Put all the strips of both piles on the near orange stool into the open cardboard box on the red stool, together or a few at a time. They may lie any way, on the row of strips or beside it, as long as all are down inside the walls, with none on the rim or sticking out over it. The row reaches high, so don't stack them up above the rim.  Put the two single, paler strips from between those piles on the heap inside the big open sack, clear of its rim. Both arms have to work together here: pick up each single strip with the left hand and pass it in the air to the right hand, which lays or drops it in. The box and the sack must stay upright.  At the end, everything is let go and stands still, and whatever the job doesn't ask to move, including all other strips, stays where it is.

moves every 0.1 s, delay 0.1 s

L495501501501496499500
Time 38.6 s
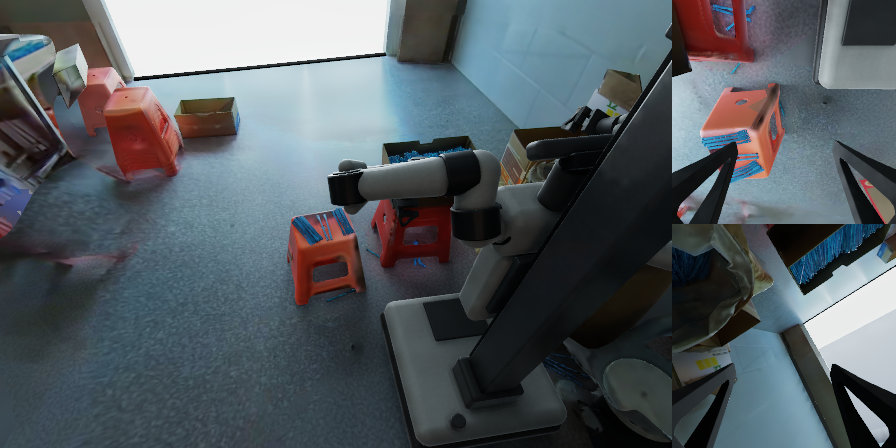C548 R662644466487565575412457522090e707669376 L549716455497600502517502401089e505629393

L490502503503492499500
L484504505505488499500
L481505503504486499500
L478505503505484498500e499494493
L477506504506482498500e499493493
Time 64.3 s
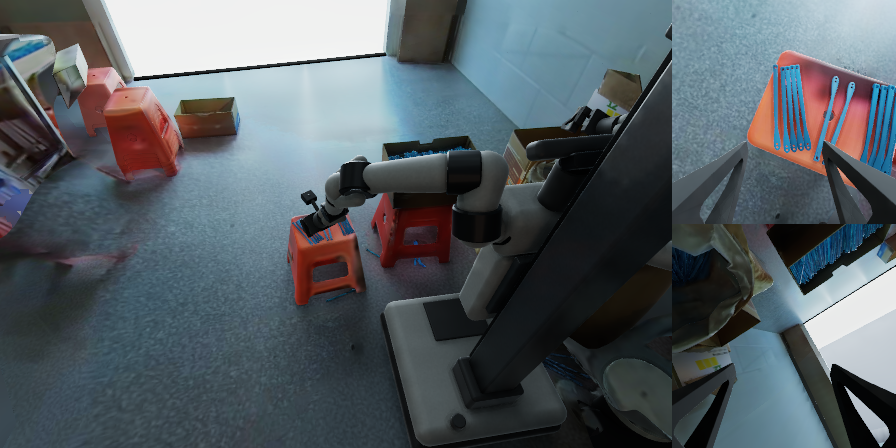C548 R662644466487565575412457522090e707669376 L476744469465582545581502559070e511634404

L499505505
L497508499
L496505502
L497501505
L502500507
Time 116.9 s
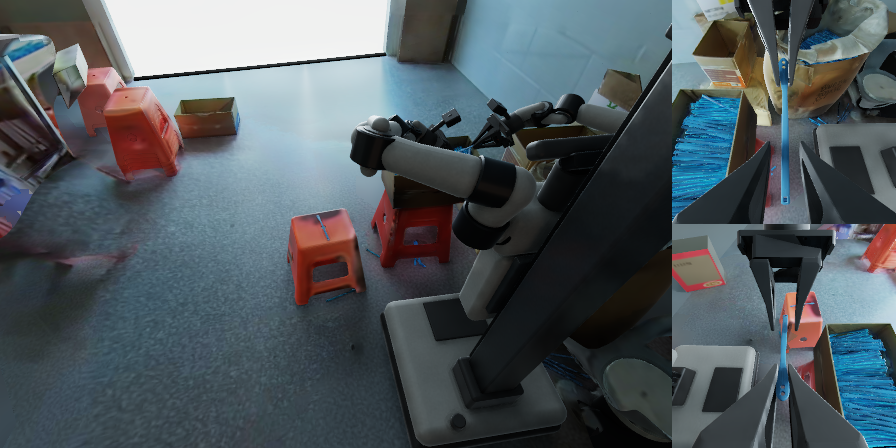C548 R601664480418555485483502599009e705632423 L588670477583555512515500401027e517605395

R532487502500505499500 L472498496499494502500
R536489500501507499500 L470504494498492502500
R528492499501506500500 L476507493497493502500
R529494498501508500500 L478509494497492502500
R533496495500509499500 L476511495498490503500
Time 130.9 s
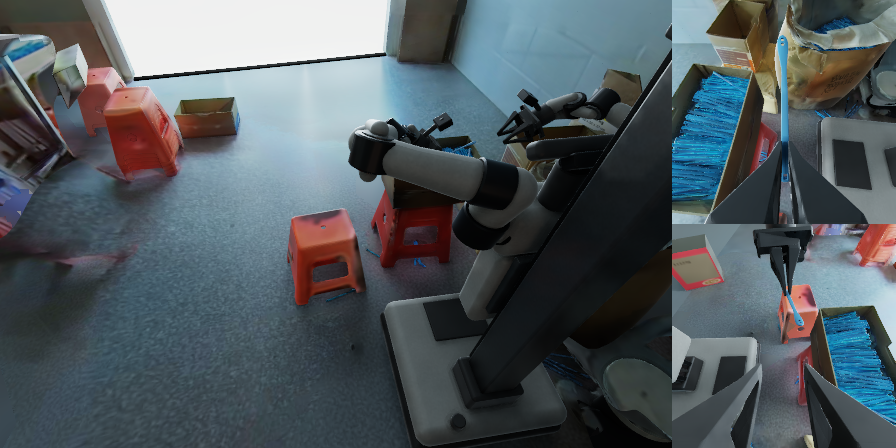C548 R619658481419557488487502599040e711639414 L582673477578560520525499403006e516604391

R478504500 L519492500501509498500
R480506499500498500500 L516492501501508498500
R485506498 L510495500500506499500
R486506498 L502498500500503499500
R487506498 L501498499
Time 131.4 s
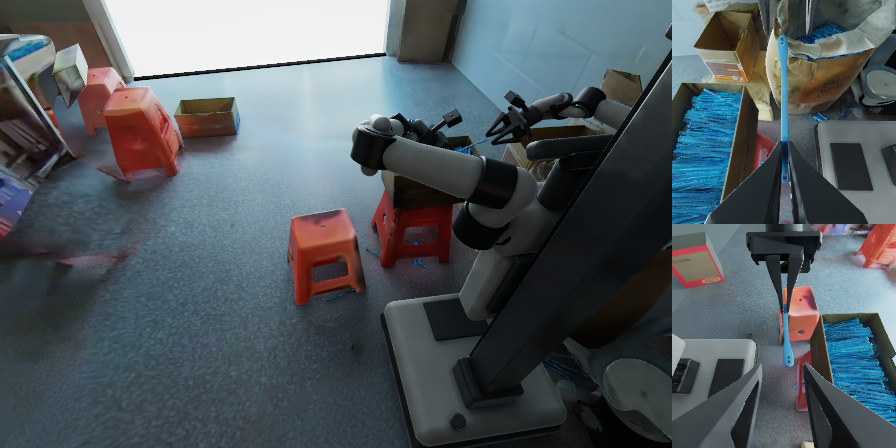C548 R612659482419557487485501599040e708634418 L587671478580558514517500402006e517604395

R488506496 L501497499
R492504497 L502498499
R493503498 L502498499
R492502498 L500498500
R492502498
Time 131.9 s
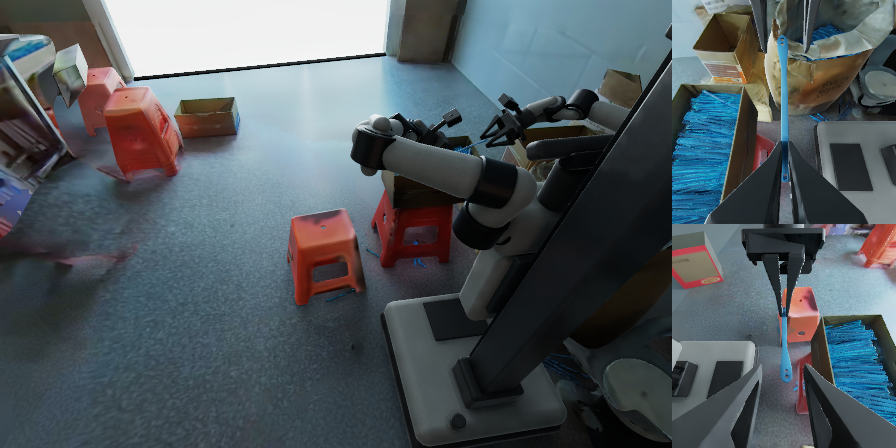C548 R608661481419557487485501599040e707632420 L588670477581557513516500401006e517604395

R492503497
R492503497
R493503497
R495501498
R496500498
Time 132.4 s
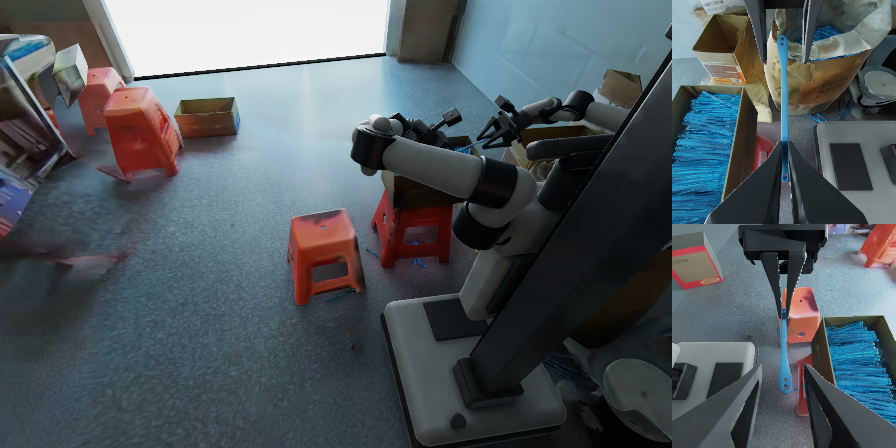C548 R606663481419557487485501599040e706632421 L588670477581557513516500401006e517604395

R496499498
R497499498
R497500498
R498500498
hold
hold
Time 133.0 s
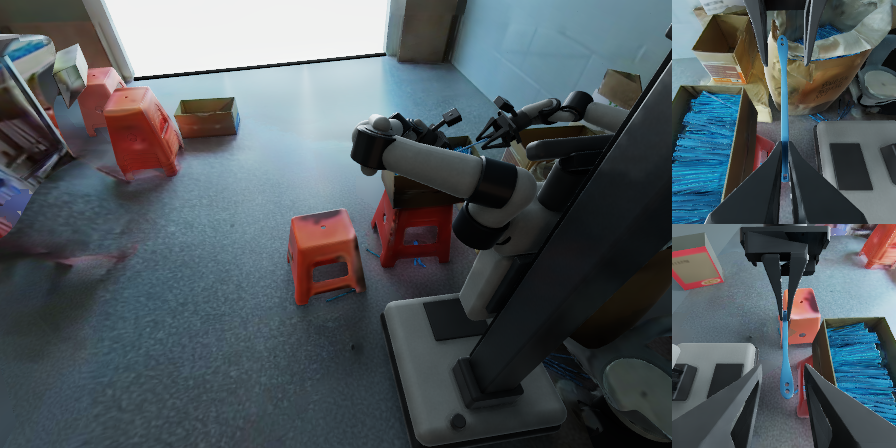C548 R605662480419556487485501599040e706631421 L588670477581557513516500401006e517604395

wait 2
R499500501500500500494
R498500501500500500494
R498500502500500500488
R499500503500500500488
R500500502500500500488
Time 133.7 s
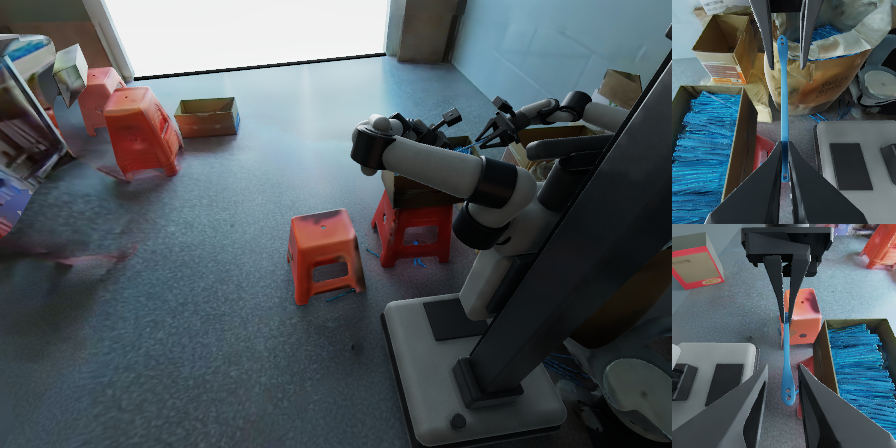C548 R604663480419557486484501599025e706631422 L588670477581557513516500401006e517604395

R501499503500500500488
R501499503500500501490
R501499501500500501493
R501500500500500500495
R500500501500500500495
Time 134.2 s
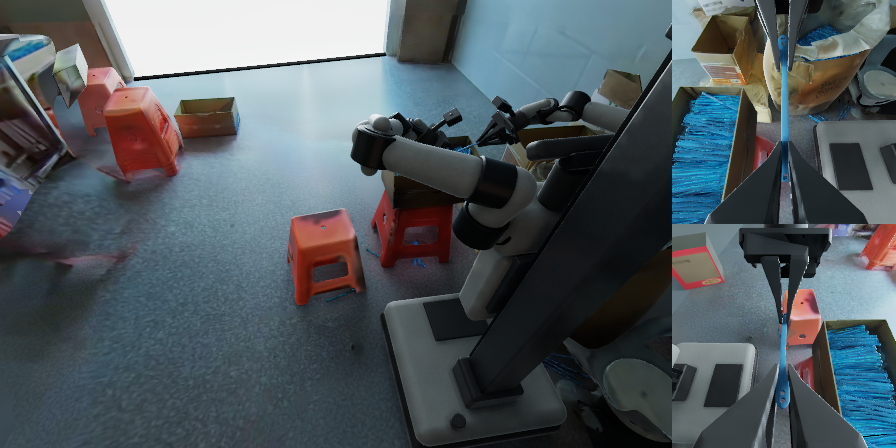C548 R604663480419556486484501599009e706631422 L588670477581557512515500401006e517604395

R500500501500500500495
R501500501500500500504
hold
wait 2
L500500499500500500522
L500500499500500500522
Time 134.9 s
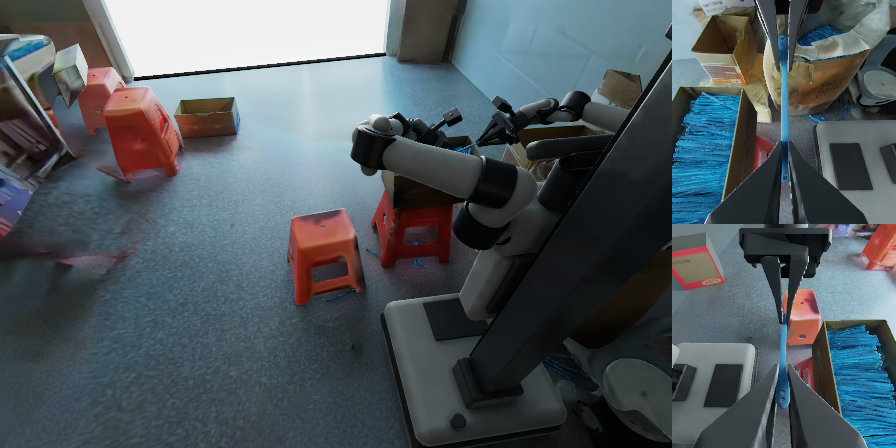C548 R604663481419556486484501599009e706631422 L588670477581557512515500401010e517604395

L501500500500500500514
hold
hold
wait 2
R510495499500501500500 L493495499
R520489500500502500500 L485490498
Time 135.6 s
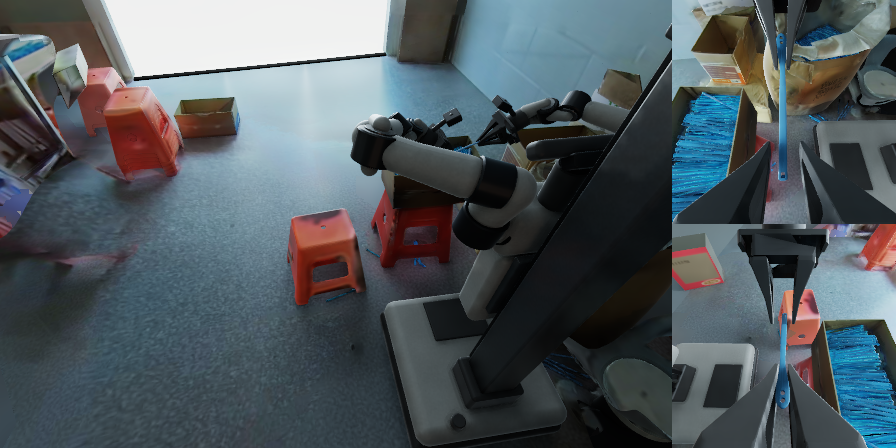C548 R605662481418556486484501599009e706632421 L588670477581557512515500401027e517604394

R531487501501505500500 L479485496499500500509
R534489499501507500500 L475482496500500501509
R526492498501506500500 L481485499500500500505
R526494497501507500500 L483486499500500500518
R531496494501509499500 L482486497500501500518
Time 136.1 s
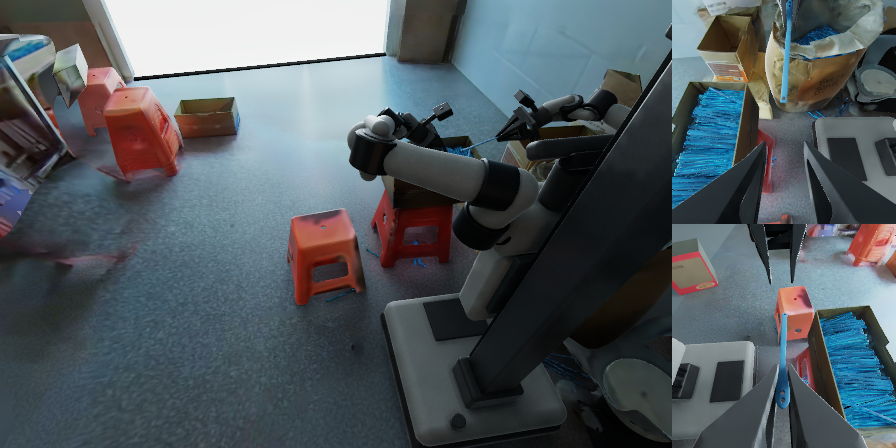C548 R618658481417556493492501600009e711640412 L579665476581558512515499401039e516603389

R535496494501511500500 L479484498500500500510
R535498493500512501500 L482486499500500500508
R536500492500512501500 L486488497500501500507
R537502492500512500500 L487488497
R522501496500508500500 L491492499
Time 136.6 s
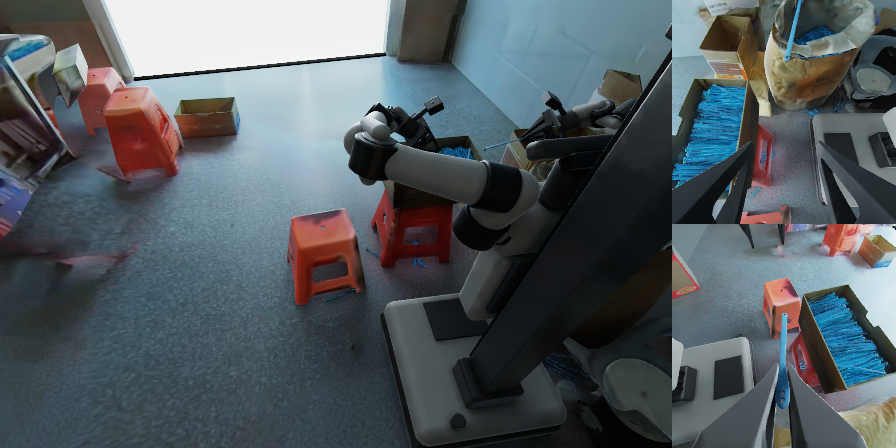C548 R636657477418557509511501599009e713655399 L572659475581558512515499401059e516602384

R521502495500508500500 L496495500
R529503493500510500500 L500497499
R537501493500512501500 L500498499
R523502496499508500500 L500497499
R523501495500508500500 L500497499
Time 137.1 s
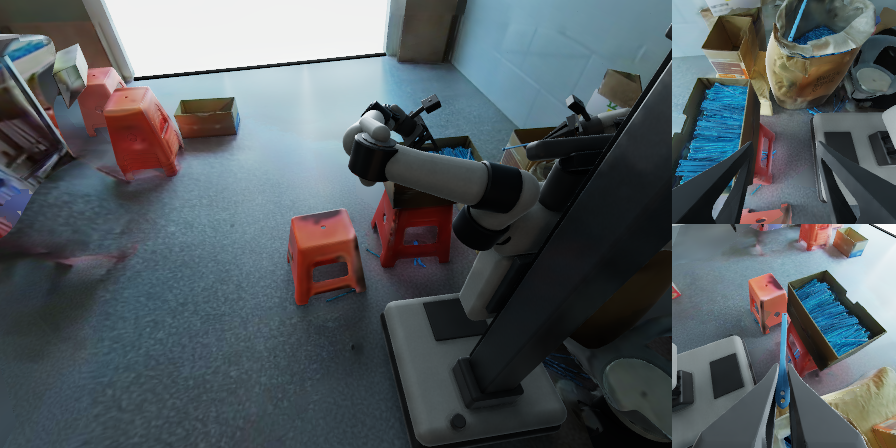C548 R649657474420556521526501597009e711664389 L570658475581558512515499401059e516602383

R531501493500511500500 L500498499
R538502493500513500500
R523502496499508500500
R523501495499509501500
R531502493500511500500
